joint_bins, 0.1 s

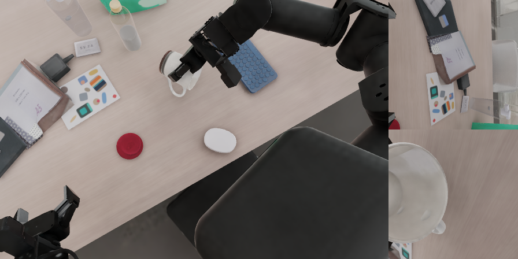R joints -30 -48 38 -103 79 -55 32, 429 -144 93, 34 44 -83, -28 89 36, 85. L joints 26 19 31 -152 15 68 -29, 357 332 207, 79 -19 -58, -25 -97 -2, 107. Camera 158 31 833, 13 -11 -99, -66 -75 0

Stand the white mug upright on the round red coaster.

140 131 120 126 99 153 153 104 128 128 128 128 128 128 128 255
